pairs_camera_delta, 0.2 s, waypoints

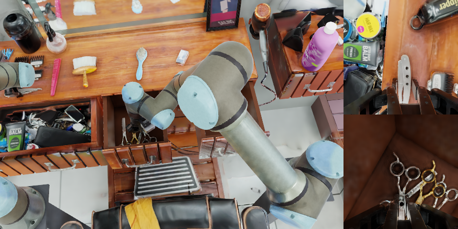R -125 61 1417, 2 45 89, -80 54 -25, 13. L -599 -93 1307, 2 45 89, -21 -87 44, 33. Camera 1334, -2 -45 -89

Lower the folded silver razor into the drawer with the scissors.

R: position x=+0 y=+1 z=+3 rotation rx=+0.0 ry=+0.0 rz=-0.1 grip=-13 | L: position x=+0 y=+0 z=+0 rotation rx=+0.1 ry=+0.0 rz=+0.0 grip=-17
